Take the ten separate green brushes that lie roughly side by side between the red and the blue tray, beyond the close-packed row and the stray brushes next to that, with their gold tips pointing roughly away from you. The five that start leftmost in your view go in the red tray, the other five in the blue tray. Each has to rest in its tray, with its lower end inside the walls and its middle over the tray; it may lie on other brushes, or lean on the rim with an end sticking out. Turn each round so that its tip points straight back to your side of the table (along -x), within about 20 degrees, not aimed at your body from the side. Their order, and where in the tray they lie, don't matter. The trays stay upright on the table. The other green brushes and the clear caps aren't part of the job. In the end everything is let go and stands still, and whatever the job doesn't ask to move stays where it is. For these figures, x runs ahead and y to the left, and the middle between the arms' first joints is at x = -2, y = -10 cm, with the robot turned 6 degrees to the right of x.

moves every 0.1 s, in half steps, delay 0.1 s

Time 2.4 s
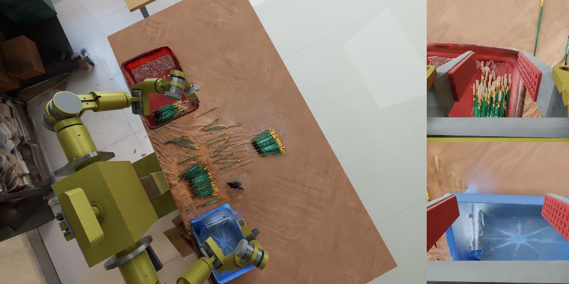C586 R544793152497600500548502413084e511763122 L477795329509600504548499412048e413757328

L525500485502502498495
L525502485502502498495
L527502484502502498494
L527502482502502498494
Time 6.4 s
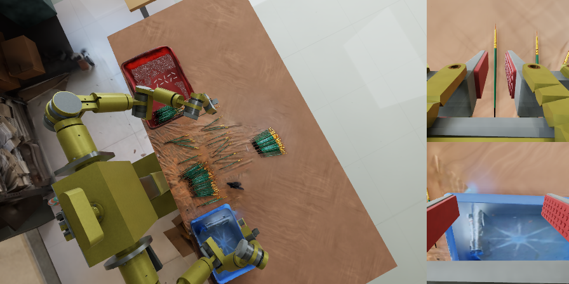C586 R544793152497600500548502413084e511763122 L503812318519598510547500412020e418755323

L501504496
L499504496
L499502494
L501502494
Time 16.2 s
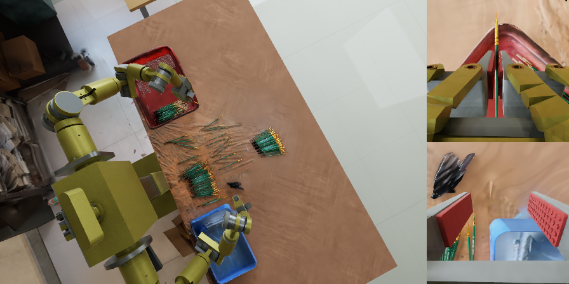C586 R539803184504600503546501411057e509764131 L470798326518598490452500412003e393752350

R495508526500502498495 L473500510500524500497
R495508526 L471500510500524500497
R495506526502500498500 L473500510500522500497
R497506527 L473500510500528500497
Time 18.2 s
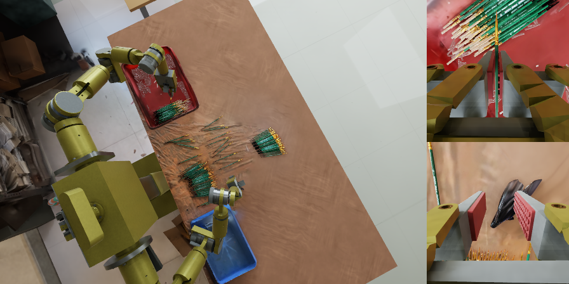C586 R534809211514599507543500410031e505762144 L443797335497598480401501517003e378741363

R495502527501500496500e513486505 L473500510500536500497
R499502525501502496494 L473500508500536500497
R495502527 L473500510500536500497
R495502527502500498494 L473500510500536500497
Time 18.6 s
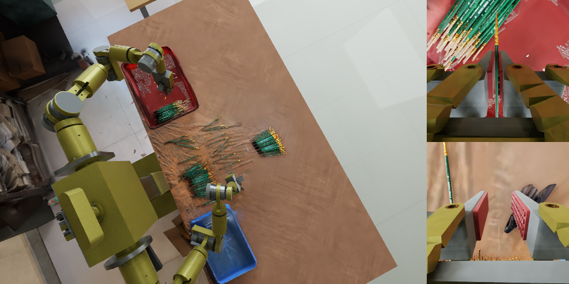C586 R533810218516598508542500409023e506760146 L437798337491598482411501546003e376739364

R495500527501500496500 L473500508500534500497
R495502527 L473502508500534500497
R495502527502502498500e505486513 L473502510500536500497
R495502527501502496500e506488511 L473506510500536500497
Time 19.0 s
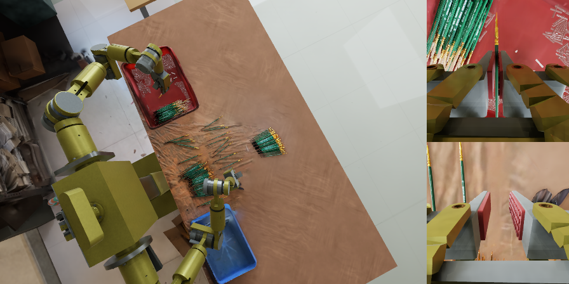C586 R532810224519598509541501409021e505758150 L431798339487598485427501568003e374738365

R497500525 L475508509500534500497
R497500517 L485504505500520500497
R497500515502500498500 L486506503502510500497
R498502519 L484512503502510500497
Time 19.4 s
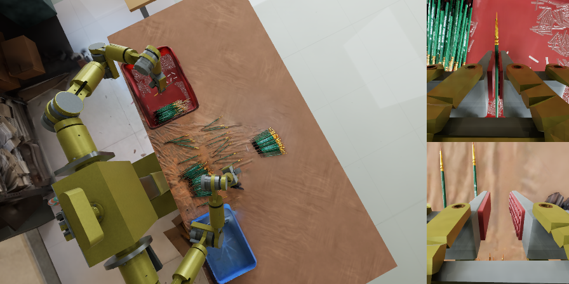C586 R532810227520597509541500409021e506757152 L428799340485598487439501579003e372737366

R497502517 L487510505500508502497
R497502515502502498500 L489510504
R497504517 L490514502
R497506515 L490516502
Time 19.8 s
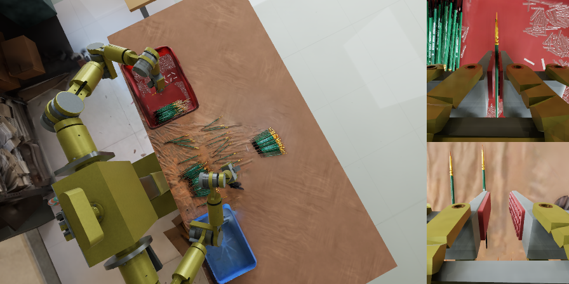C586 R531811231522597510541500409021e504756154 L424802340483598489443499582003e370738366

R499506513 L492514502e485492505
R499504513 L492512502e487490507
R497504513 L493510504
R498502509 L494508501
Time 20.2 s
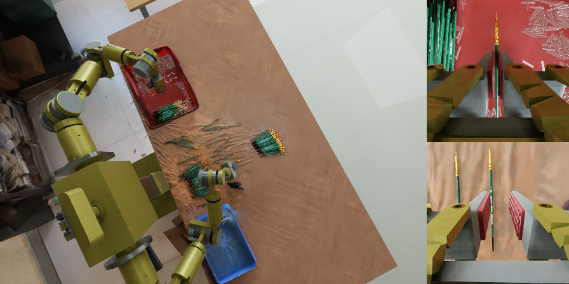C586 R531812234522597510541500409021e504755156 L423804341483598489443499582003e368737367

R499504504 L496508501
R501506504 L498508500
R501508504 L500508500
R498506502 L500508500
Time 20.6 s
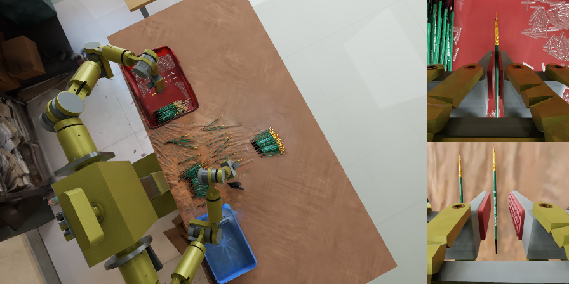C586 R531813235522597510541500409021e503755157 L423805341483598489443499582003e367737367

R498506502 L498506500
R498506502e506496499 L498506500e493490506
R500504502e508496498 L498504500e493488506
R502502500 L498504502
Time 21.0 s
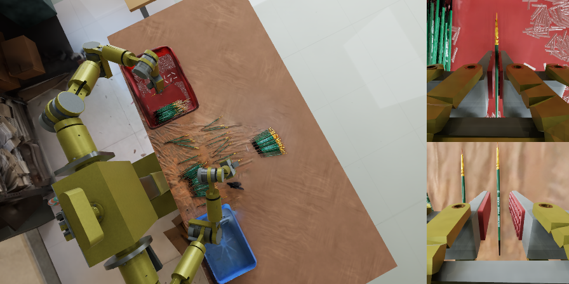C586 R530814236522597510541500409021e503755157 L423807341483598489443500582003e366737367

R500504500 L500504500
R500506500 L500504500
R500504500 L500506500
R500504500 L500506500
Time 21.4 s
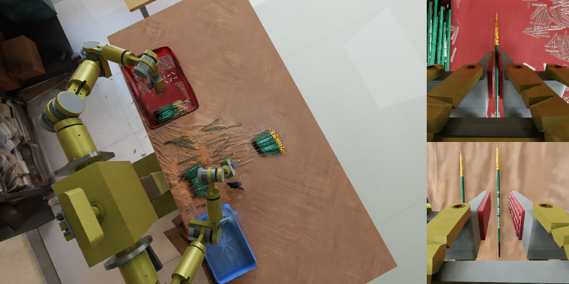C586 R530815236522597510541500409021e504755156 L423807341483598489443499582003e366737367

R500506500 L500504500
R500506500 L500504500
R500504500 L498506500e495488505
R500504500 L498506500e495488505
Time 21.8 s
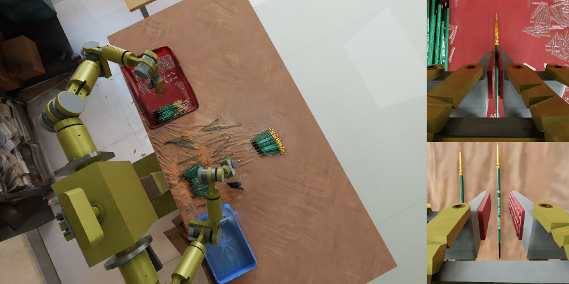C586 R530816236522597510541500409021e503755156 L423809341483598489443500582003e366737367

R500506500 L498504502
hold
hold
hold
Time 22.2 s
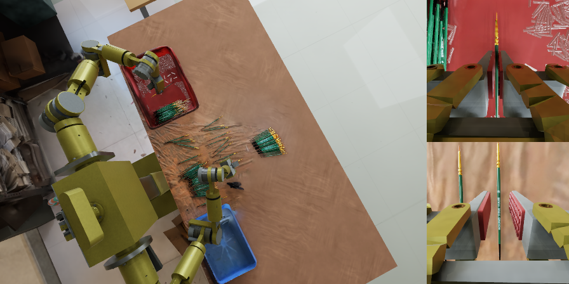C586 R530817236522597510541500409021e503756156 L422809341483598489443499582003e365736368

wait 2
R500508498 L500508500
R500516498 L500518500
R500514500 L500522498
R500510500 L500522498
R500506500 L498522500
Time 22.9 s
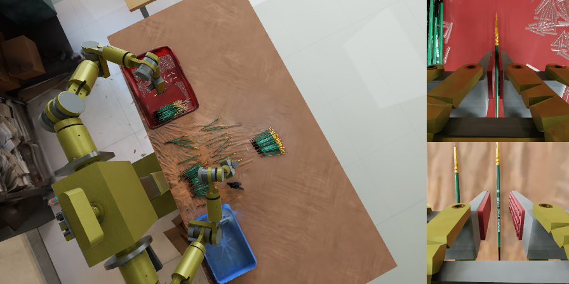C586 R530819236522597510541500409021e503756155 L423813341483598489443499582003e365737367

R500506498 L498522500
R500504500500498500492 L498518500
R500504500500498500492 L500514498e496494503
R500502500500500500490 L500506500500500500515e497490505
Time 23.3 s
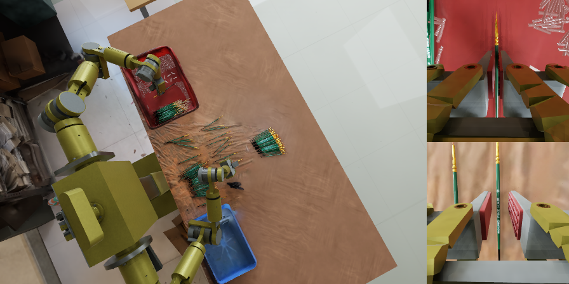C586 R530820236522597510541500409015e503757155 L423817341483598489443500582003e364738367

R500502500 L498500502500500500515
R500502500500500500495 L500494500500500500513
R500502500 L500490500
R498502500500500500493 L500482500
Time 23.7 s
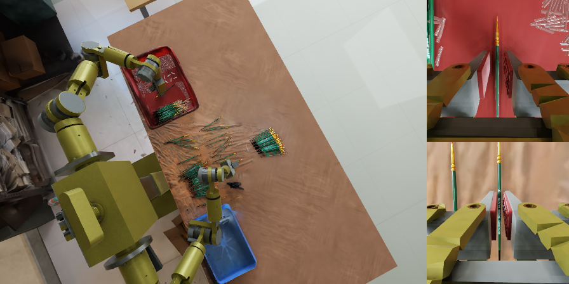C586 R530821236522597510541500409005e503757155 L423817341483598489443500582016e364737367

Re490506502 L500474500
L502472500
R498500500 L502472500
L502484502e500480508
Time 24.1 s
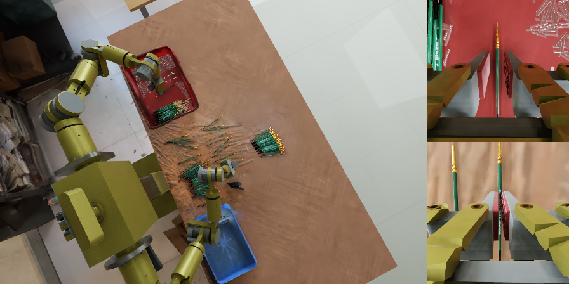C586 R531821236522597511541501409004e502757155 L422812341483598489443499582016e365735368

R500494500 L502484502e500478508
R500488500 L498474500
R502478500 L500472500
R502472500 L500472502
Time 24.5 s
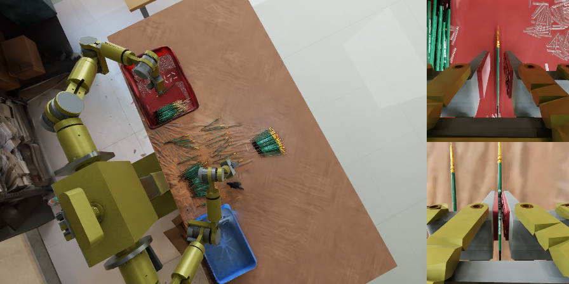C586 R531820236522597510541500409004e502757155 L423808341483598489443500582016e366731369

R500470502 L502472502
R500472502 L502472502
R500472502 L502470500
R500470502 L502470500
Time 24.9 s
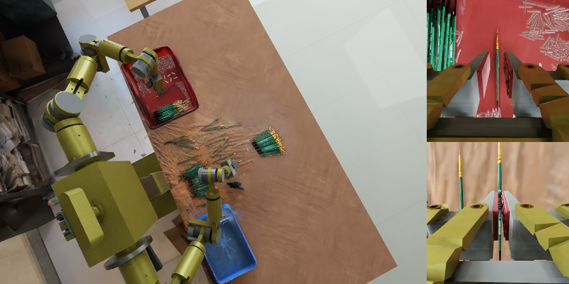C586 R531814236522597510541500409004e503755157 L422802341483598489443499582016e366729370

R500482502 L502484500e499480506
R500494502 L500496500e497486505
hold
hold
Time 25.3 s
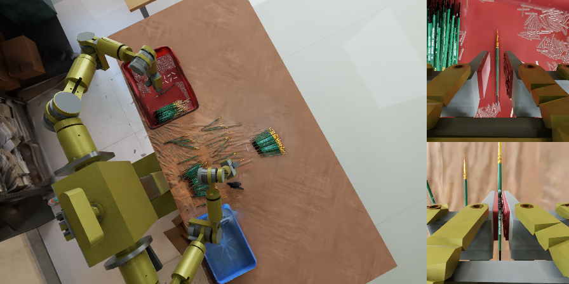C586 R531811236522597510541500409004e504754157 L423799341483598489443500582016e367726371

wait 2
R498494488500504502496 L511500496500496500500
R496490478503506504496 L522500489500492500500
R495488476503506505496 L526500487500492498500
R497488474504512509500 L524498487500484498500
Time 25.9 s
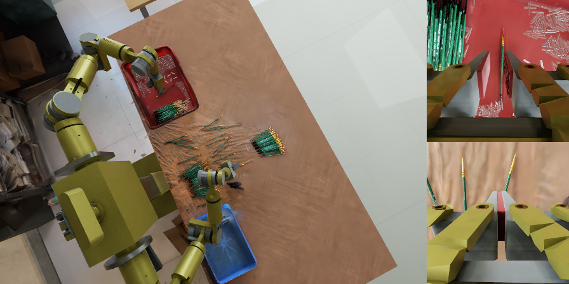C586 R530809234521597511539502408000e504755156 L425798339484598488440500580016e369727371

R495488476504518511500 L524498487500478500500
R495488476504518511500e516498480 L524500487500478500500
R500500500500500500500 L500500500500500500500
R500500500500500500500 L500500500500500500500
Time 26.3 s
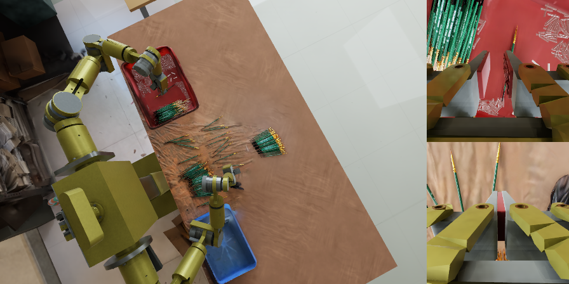C586 R529807229515598512529507405000e505756153 L430798338486598486431500572016e372728370

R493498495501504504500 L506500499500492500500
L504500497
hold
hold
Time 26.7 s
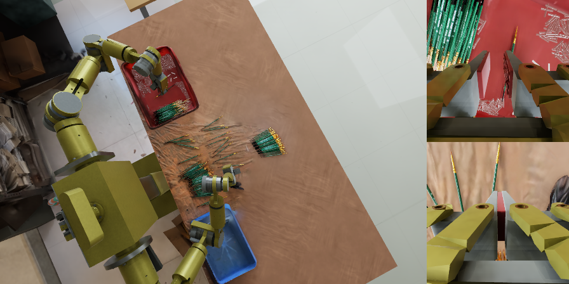C586 R528807229515598512528507404000e506755153 L430798337486598486429500571016e372728370

R503508505500506498514
R506516509497510496509
R506518509497508495509
R506516509497508495500
R504514507497506496500e504490507
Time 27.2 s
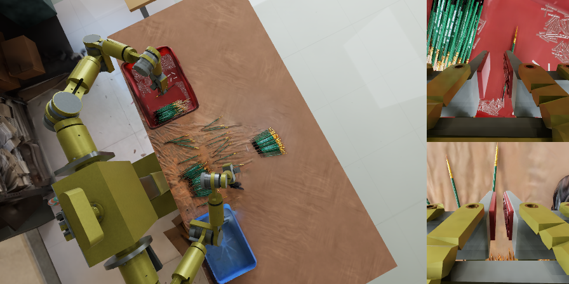C586 R529810230518598509523505403008e505755155 L430798337486598486429500571016e372728370

R502512508497506496509e506490507
R505512505497508495509
R503512504497508496507
R503510504497506496500
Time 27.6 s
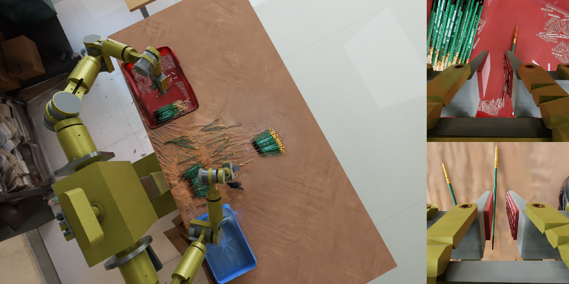C586 R530813231521598506517502402015e504754157 L430798337486598486429500571016e372728370

R503510504499504496500
R501508504499504496500
R500506502
R500506502500502500505
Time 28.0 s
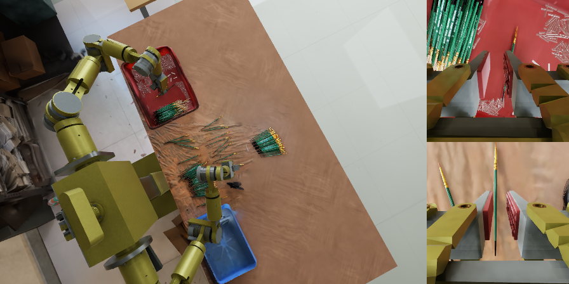C586 R531814232524597504514501401015e503754158 L430798337486598486429500571016e372728370

R500508500500502500505
R500508500
R500506500
R500504500
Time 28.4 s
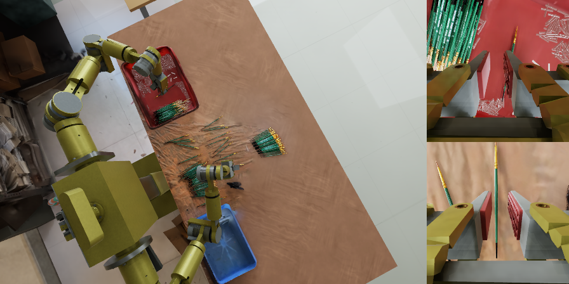C586 R531816232524597504513501401018e503754158 L430798337486598486429500571016e372728370

R500504500
R500504502
R500504502
R500504500
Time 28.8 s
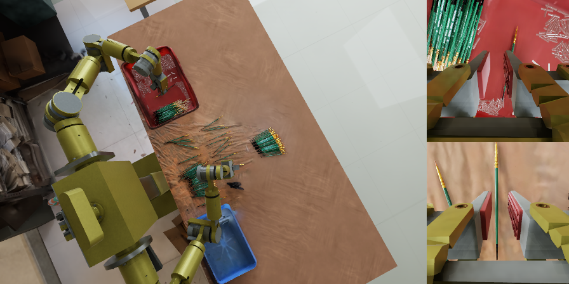C586 R531817232524597504513501401018e503755158 L430798337486598486429500571016e372728370

R500504500
R500506500
R500506500
R502504500
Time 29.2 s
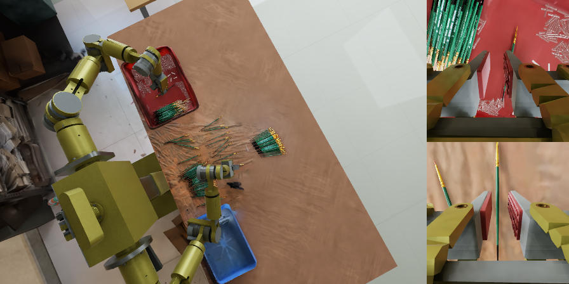C586 R531818233524597504513501401018e502755158 L430798337486598486429500571016e372728370

R502504500
R500504500
hold
hold
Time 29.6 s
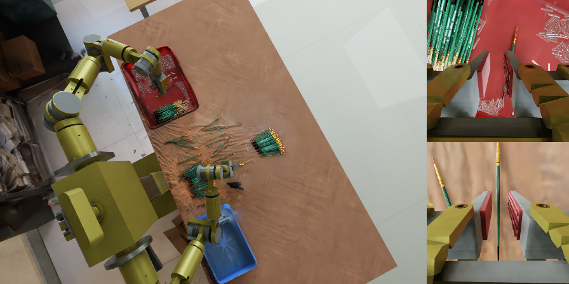C586 R531818233524597504513501401018e502755158 L430798337486598486429500571016e372728370

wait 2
R500506500
R500510500500502500500
R500510500
R500506500
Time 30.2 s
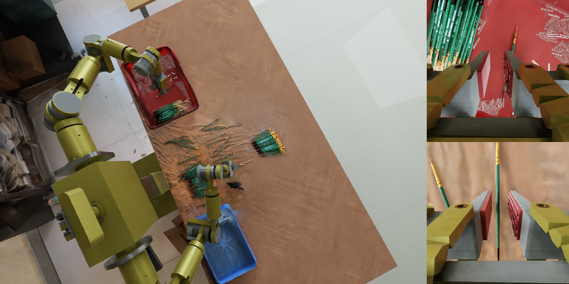C586 R531820233524597504512501401018e502755158 L430798337486598486429500571016e372728370

R500504500500500500496
hold
R500502500500500500491
R500502500500500500493
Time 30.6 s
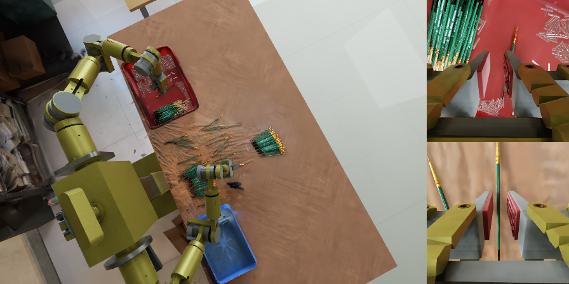C586 R531820233524597504512501401014e502756158 L430798337486598486429500571016e372728370

R500502500500500500493
R500502500
R500502500500500500494
hold
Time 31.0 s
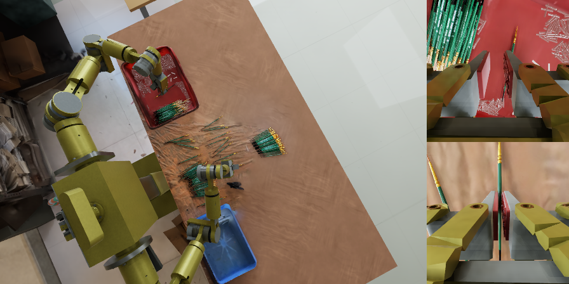C586 R531821233524597504512501401004e502756158 L430798337486598486429500571016e372728370

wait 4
R500498500
R500492500
R500488500
R500480500
R500474500
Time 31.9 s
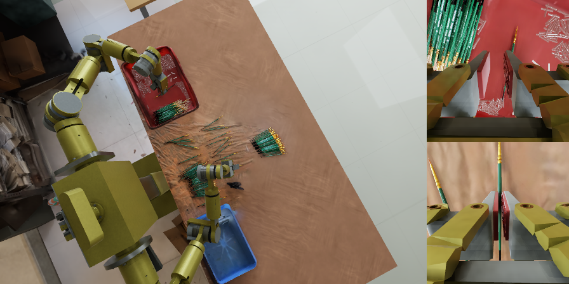C586 R531819233524597504512501401004e502755158 L430798337486598486429500571016e372728370

R500470502
R500470502
R500470502
R500470502
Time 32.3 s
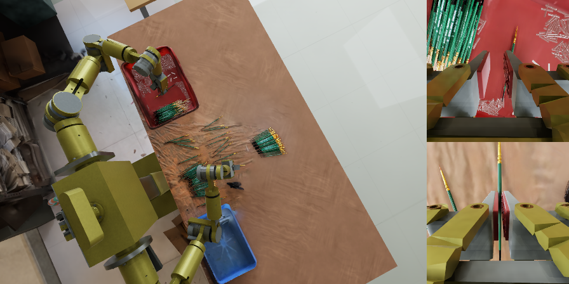C586 R531813233524597503512501401004e503753159 L430798337486598486429500571016e372728370

R500482502
R500494502
hold
hold
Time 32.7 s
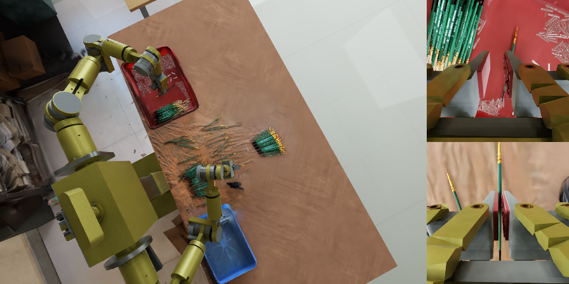C586 R531811233524597504512501401003e503753159 L430798337486598486429500571016e372729370

R498494490500504502496 L509500496500496500500
R496490478501506504496 L520500490500492500500
R495488476503506504496 L524500487500492500500
R495488476504512507496 L522500487500486500500
R495490475504516509496 L522498487500478500500
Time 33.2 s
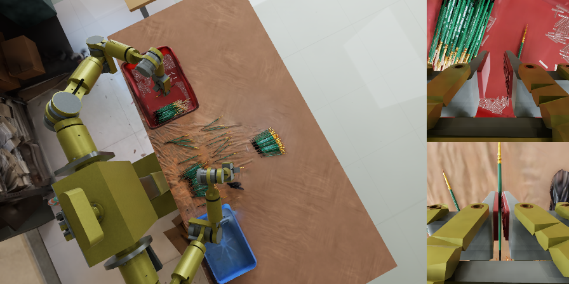C586 R530808229522598504507503400003e504754158 L433798335487598485425500566016e375730369

R495488476506518509496 L522498489500476500500
R493488477506518511496e518500478 L524500487500478500500
R493488477504518511496e522496477 L524500487500478500500
R499488476504516509496 L522500487500476500500e508494500
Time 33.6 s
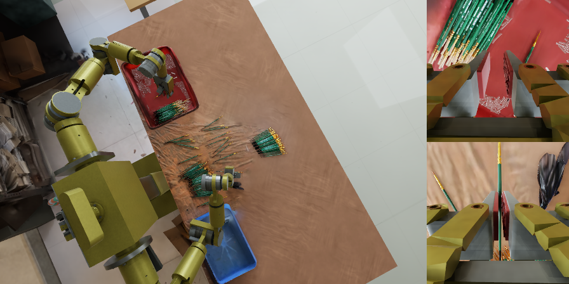C586 R528806224514599505493506400003e505755154 L438798333489598483415499552016e378731368

R497488476504518509496 L522500487500476500500e506494501
R495488475502518512496 L522498489500478500500
R495488476502518510496e520496479 L522500489500478498500
R495490476502518510496e523494475 L522500487500478498500
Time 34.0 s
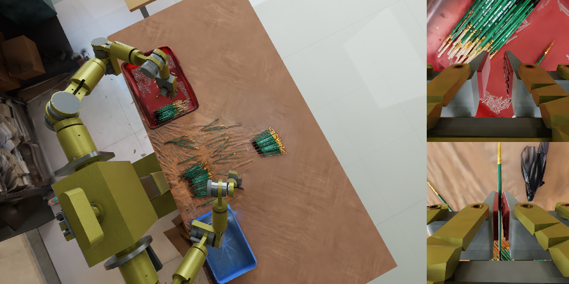C586 R527803218506600506477508403003e507755151 L443798330493598481406500533016e380731367

R499490474502516510497 L522500487500476500500
R495490476502518510497 L522500487500476500500
R495490475502518510497 L522500487500478500500
R495492475502518510497e510502480 L522500489500478500500
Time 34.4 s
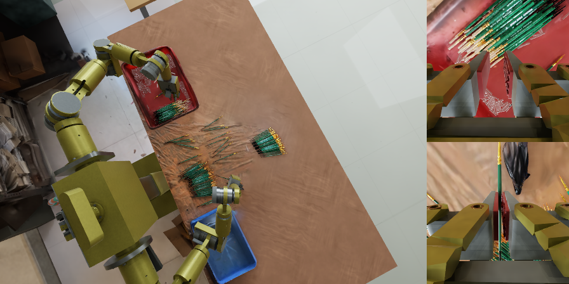C586 R526800213500600507465507407003e509755148 L448798327497598480401500516016e382732366

R495494475500518510497e514500477 L524498489500478500500
R496494472500518508497 L522498487500478500500
R495494475500520510497 L522500487500478500500
R495496475500518510497 L522500487500478500500
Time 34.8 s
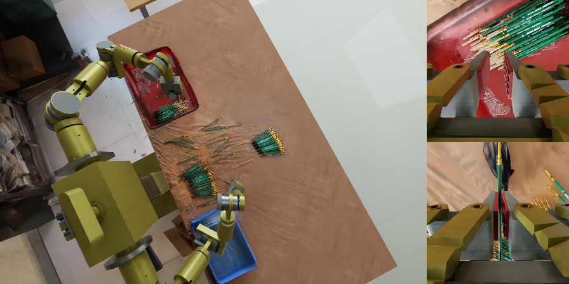C586 R525799208495600508453505412003e510756144 L452798325500598480400500500016e384733365

R495496475500518508497 L524500487500476500500
R494496473500520508497e506504480 L524500487500476500500
R493498475498518511497e508504478 L522500487500478500500e510496498
R496498472498518509497 L522500487500478500500e508496498
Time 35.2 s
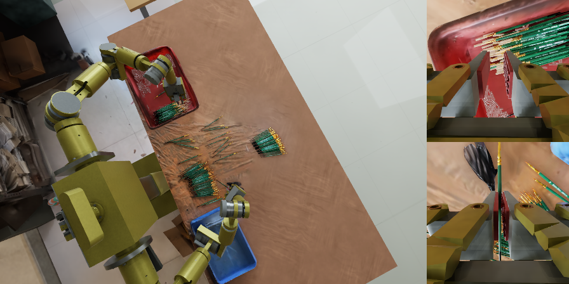C586 R524798203489599509440500420003e510758142 L457798323504598480402500482016e386734364

R494498473498520509497 L522498489500478500500
R492498473498518509497 L522498487500478498500
R495498475498518509497 L522500487500478500500
R495498475498518509497 L522500487500478500500
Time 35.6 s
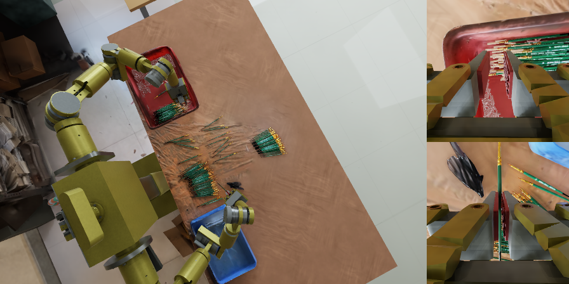C586 R523798197483598509430495429003e510760139 L462798320507598481406500465016e389734363

R494498473498518509497e506504480 L522500487500478500500
R492498473496520509497e508502478 L522500487500476500500
R496498470495520507497 L524500487500476500500
R495498475495518507497 L522500487500478500500
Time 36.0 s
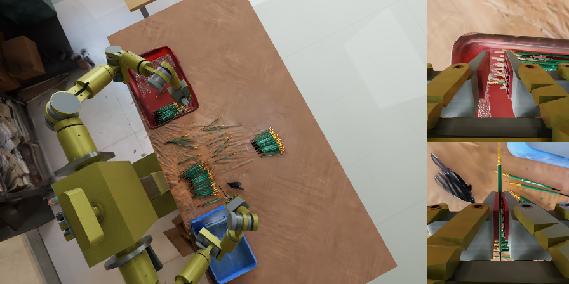C586 R521797191478597509421488440003e510761136 L467798318510598483414500448016e392736361

R495498475495518507497 L522500487500478500500
R494498473495518507497 L522500487500478500500
R492498473496518509497e507502476 L522498487500478498500
R493498475493518507497e511500473 L522498487500478498500
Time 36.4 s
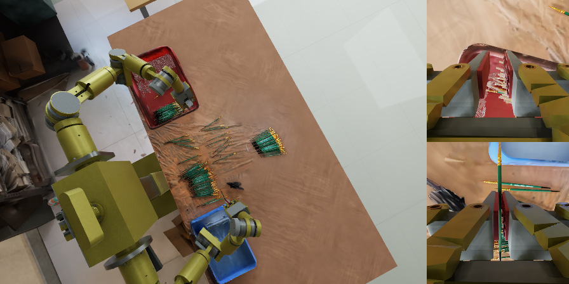C586 R520797185474596509414481452003e509762135 L471798315514598484425500434016e396738358

R498500470493518506497 L522500487500476500500
R497500474495518507497 L524500487500478500500e524520477
R495500475493518507497 L522500487500478500500e523522475
R494500473493518507497e507500474 L521502483500476500500
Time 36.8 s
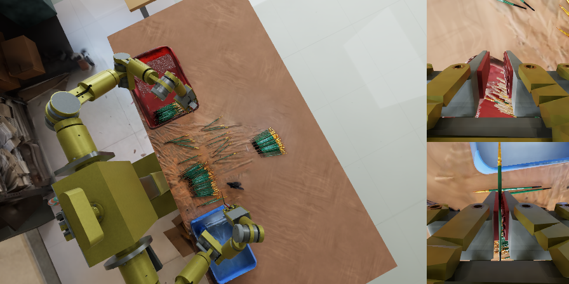C586 R519796180470595508410475466003e509763131 L476798313516598487437500422016e399740355

R492498473493518507497e512498467 L523500485500478500500
R496500470491518506497 L522502487500478500500
R494502473491518506497 L522502487500478500500
R495502475493518506497 L522502487500478500500
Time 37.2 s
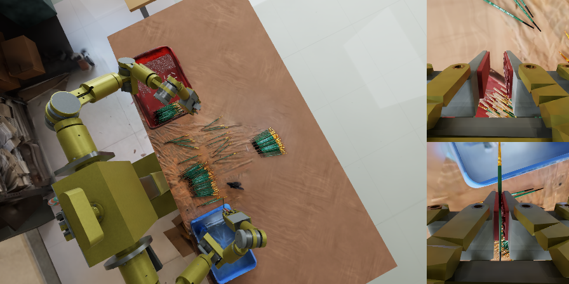C586 R518796174466594507407468480003e510763126 L481798310519598490453500412016e404743350

R495502475493518506497e512498461 L522504487500478500500e520522469
R494502473491518506497e517494452 L522506487500478500500e521526465
R497502466489518506497 L521508483498476500500
R494502473491518506497 L521508485500476500500
